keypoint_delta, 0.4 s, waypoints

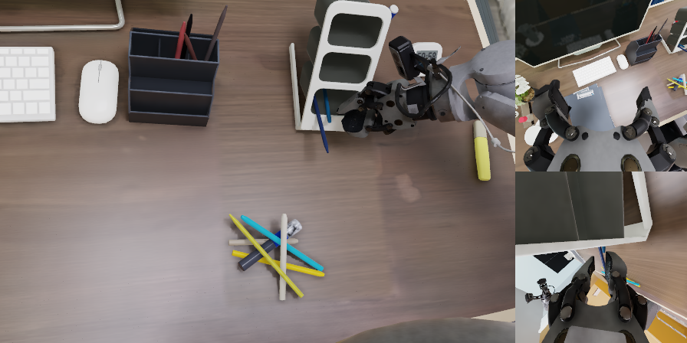R 306 712 336, -68 73 7, 63 63 -46, 18. L -287 434 168, 19 57 80, 97 3 -26, 121. Camera 802, 21 93 30, 98 -22 0

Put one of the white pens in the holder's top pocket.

R506465467494497486509508495
